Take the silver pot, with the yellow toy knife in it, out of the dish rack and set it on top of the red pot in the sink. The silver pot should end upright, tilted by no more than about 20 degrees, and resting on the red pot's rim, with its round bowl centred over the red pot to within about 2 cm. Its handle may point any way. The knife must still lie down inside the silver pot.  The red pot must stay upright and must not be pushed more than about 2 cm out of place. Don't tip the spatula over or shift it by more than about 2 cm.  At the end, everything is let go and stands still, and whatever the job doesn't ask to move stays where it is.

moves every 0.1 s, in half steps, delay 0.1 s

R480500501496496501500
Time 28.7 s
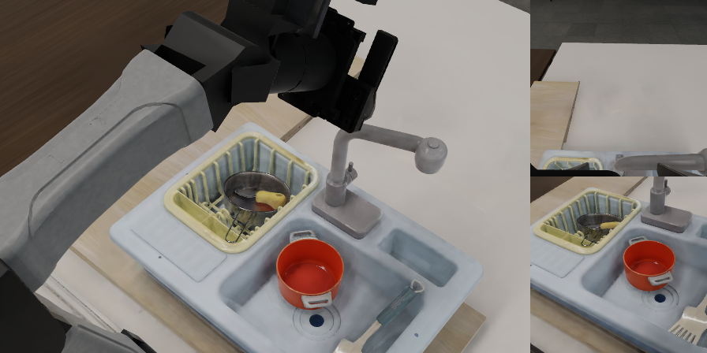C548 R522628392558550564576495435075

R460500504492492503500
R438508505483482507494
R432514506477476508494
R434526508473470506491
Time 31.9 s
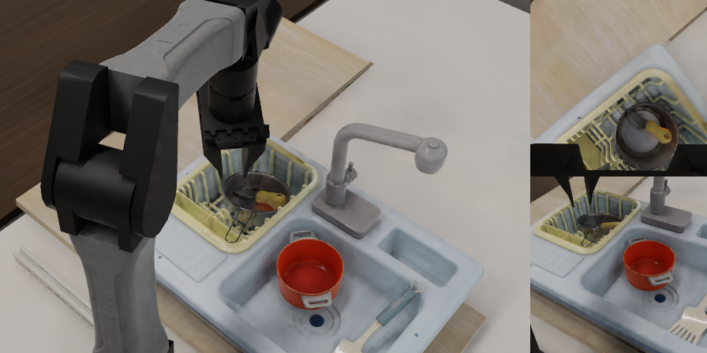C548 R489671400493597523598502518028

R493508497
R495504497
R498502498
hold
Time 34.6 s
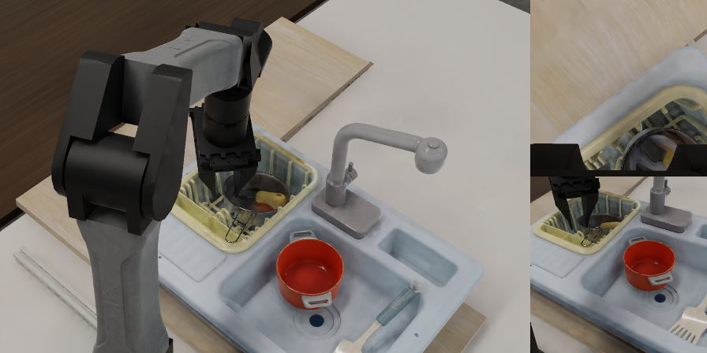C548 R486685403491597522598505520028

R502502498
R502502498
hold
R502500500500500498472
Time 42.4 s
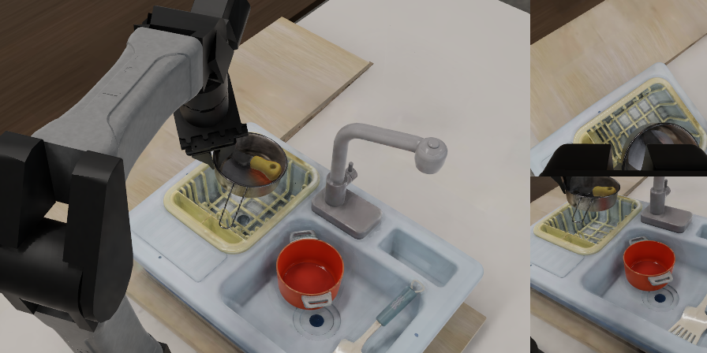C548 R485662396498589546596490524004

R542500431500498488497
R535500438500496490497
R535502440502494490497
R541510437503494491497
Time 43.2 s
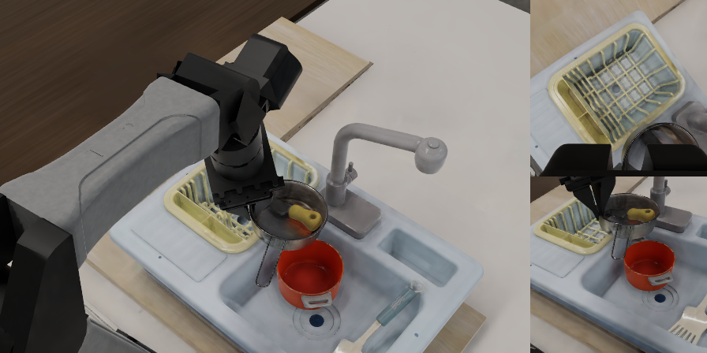C548 R497666377504590543597485522004

R529534467505492491497
R522532483507490493497
R512530488505492495497
R511526492503494495497
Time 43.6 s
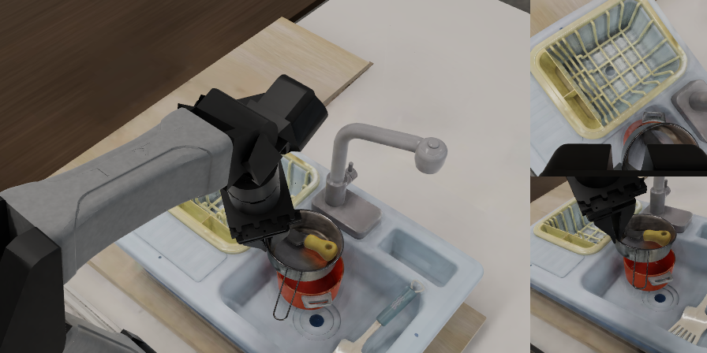C548 R501672371505590543596484522004

R509522495503494495497
R509518495503496495497
R507518493
R507512495
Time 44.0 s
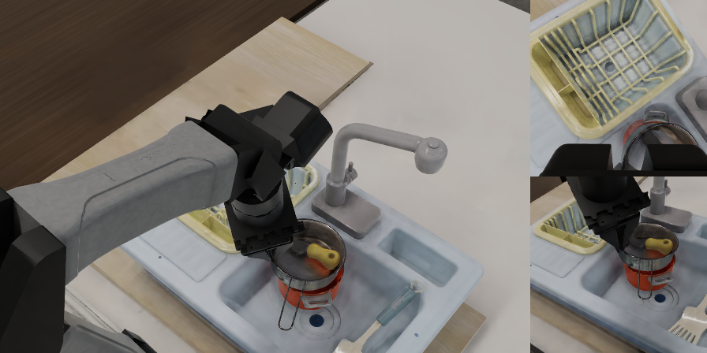C548 R502676370505590544596483524004

R505512495
R506512497
R504516497
R504510497
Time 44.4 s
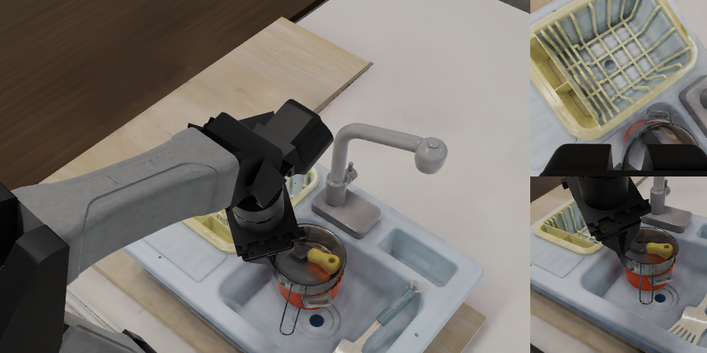C548 R503678370505590544596483524004

R503506495
R501506496
R501506496
R501506496
R501506496
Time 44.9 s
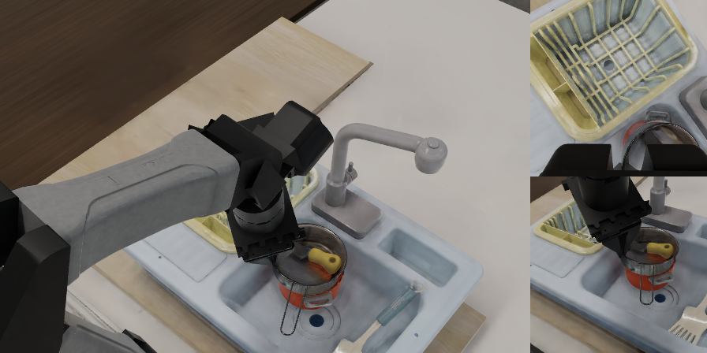C548 R503678370505590544595483524004

R501506496
R501504494
R499504494
R499504496
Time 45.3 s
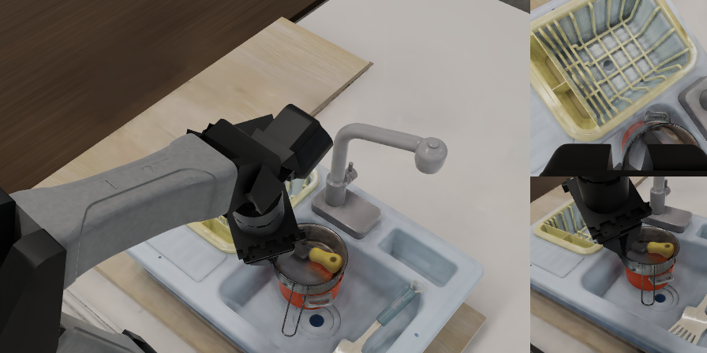C548 R503679370506589546595481525004

R499504496
R499504496
R499502496
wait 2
R500502498498502500526
R502502498498502500526
R502500498500502500521
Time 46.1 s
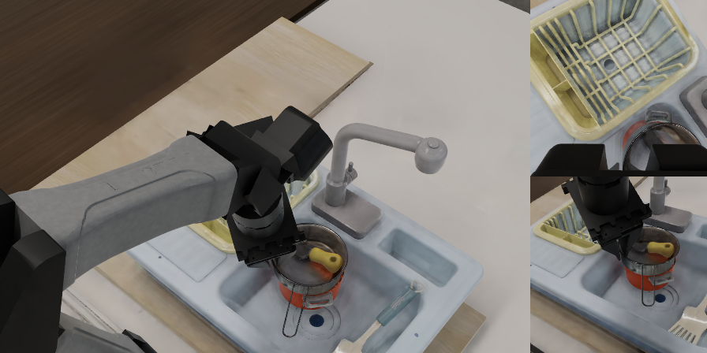C548 R503679369505589545595482525019

R502496502
R503496504
R501496504
R503486506
R503478508
R505458507
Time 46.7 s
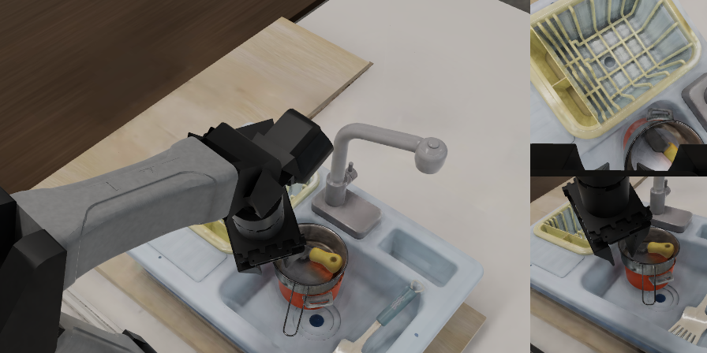C548 R503680369505590544595483525030

R510438513
R510414513507500495517
R505402507505500495517
R498398498507500495534
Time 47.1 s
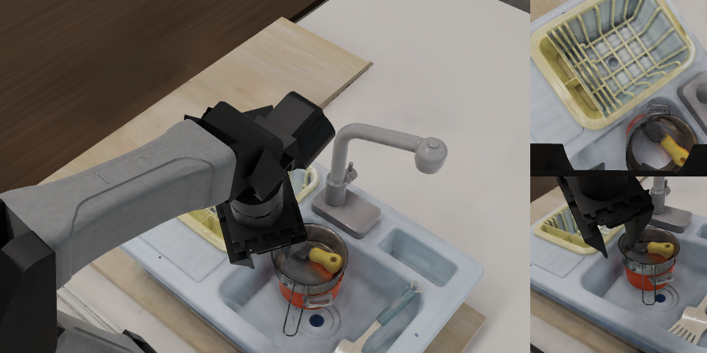C548 R502672367503591542596485525044

R493398493509500493525
R495428497509500493514
R503454504509500493500
R505474507507500495500
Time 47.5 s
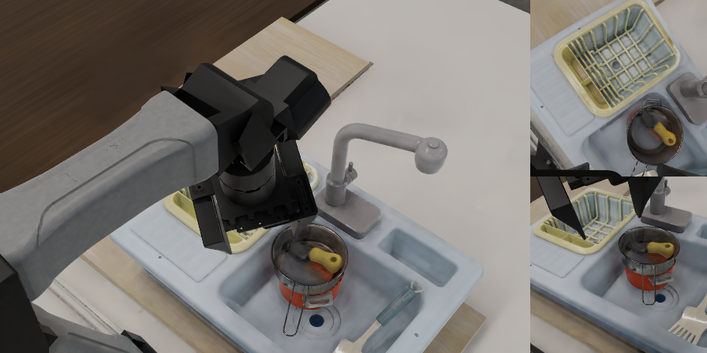C548 R500661365504590543596484525074

R505480505505500495500
R505480507505500495500
R505480507505500495500
R505482505505500495500
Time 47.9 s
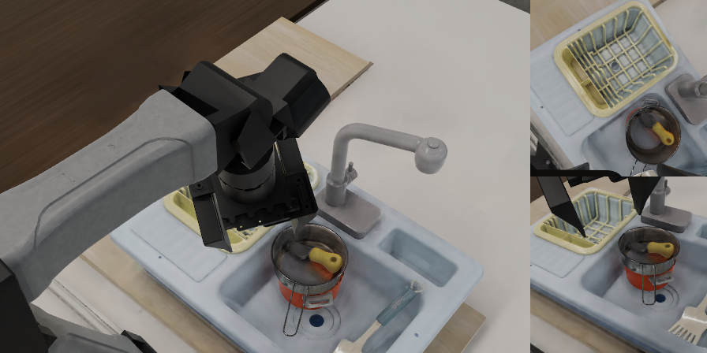C548 R500660366504590543595484525074

R503488504
R500494502
hold
hold
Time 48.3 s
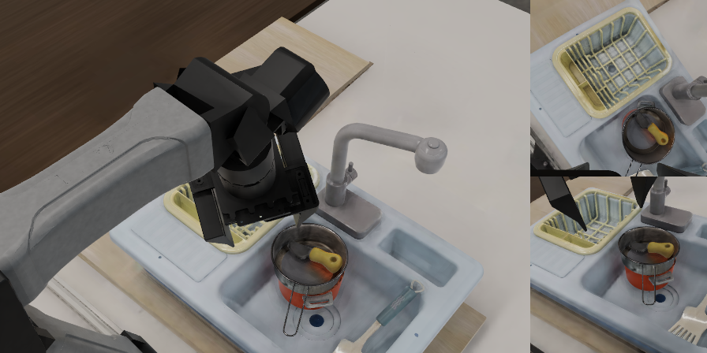C548 R500658366506589545595482525074

hold
hold
hold
hold
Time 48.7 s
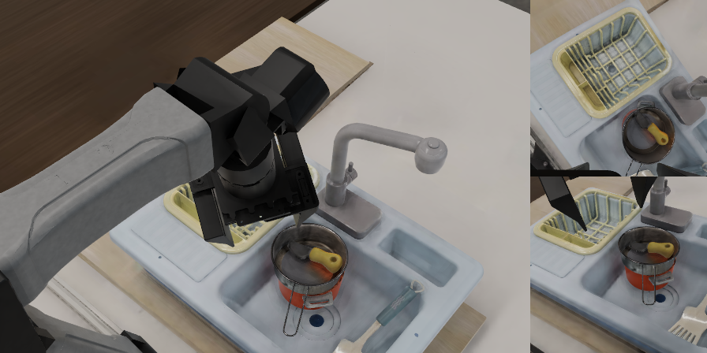C548 R500658366506589545595482524074

hold
hold
hold
hold
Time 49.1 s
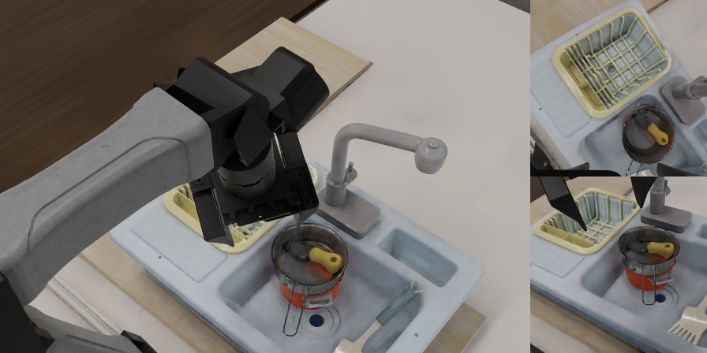C548 R500658366506589545595482524074

hold
hold
hold
hold
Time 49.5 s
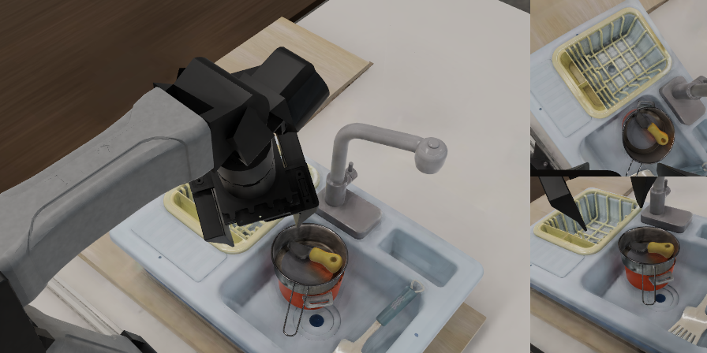C548 R500658366506589545595482524074

done
